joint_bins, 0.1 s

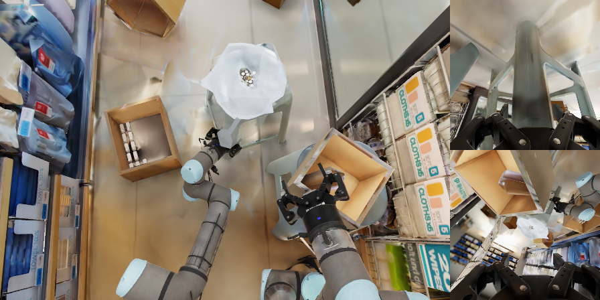R joints 63 -118 68 -98 -79 -32, 378 -296 787, 83 -21 -52, 1 93 -36, 88. L joints 46 -48 76 -172 -104 10, 689 -272 222, 39 -72 -57, 88 48 0, 87. Camera 329 -75 1541, 23 -10 -97, -42 -91 0

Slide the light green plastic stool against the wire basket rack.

128 128 128 128 128 128 255 128 128 128 128 128 128 136
